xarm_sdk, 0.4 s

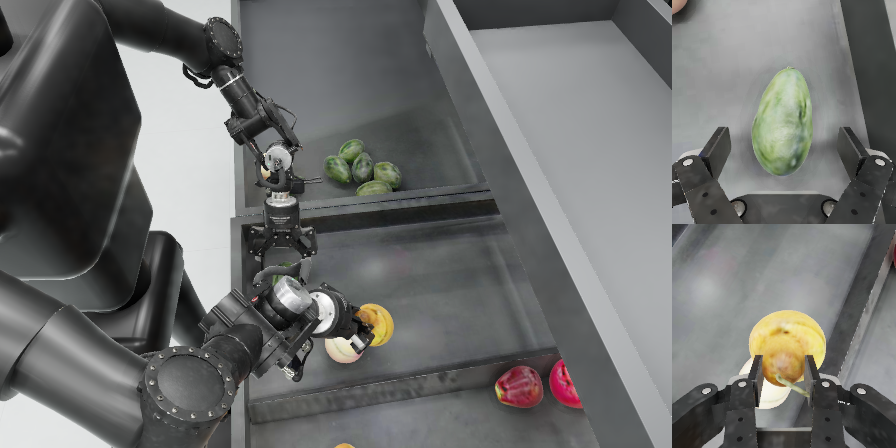R 419 -69 179, 46 31 -83, 54 -84 -2, 36. L 262 119 54, -2 -50 -86, -100 5 0, 87. Camera 362 -463 984, 2 61 -79, 100 -3 0
right.set_servo_cartesian([418.5, -69.4, 178.8, -178.8, -33.8, 32.2])
right.set_gripper_position(349)
left.set_servo_cartesian([262.4, 119.3, 54.5, -179.8, -30.3, -93.1])
left.set_gripper_position(846)

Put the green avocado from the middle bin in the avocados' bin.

right.set_servo_cartesian([393.6, -110.7, 181.1, -178.6, -28.3, 30.1])
right.set_gripper_position(0)
left.set_servo_cartesian([261.5, 107.0, 30.1, -179.7, -30.1, -93.2])
left.set_gripper_position(811)
